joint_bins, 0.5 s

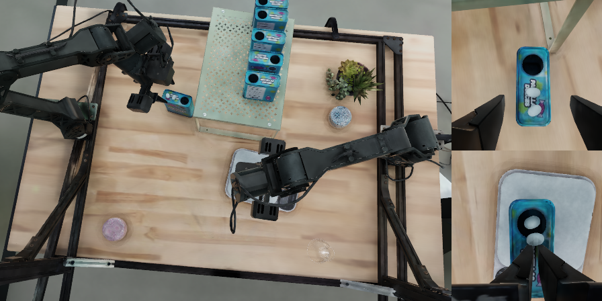R joints 20 115 104 -71 5 22, -124 -66 140, 4 17 -99, 100 -6 3, 4. L joints 33 73 52 -48 21 41, 96 198 132, -12 -48 -87, -98 21 2, 53. Camera -238 21 1010, 21 1 -98, 8 -100 1

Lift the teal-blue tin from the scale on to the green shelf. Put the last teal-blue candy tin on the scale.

127 134 146 121 130 127 138 128 128 128 128 128 128 172
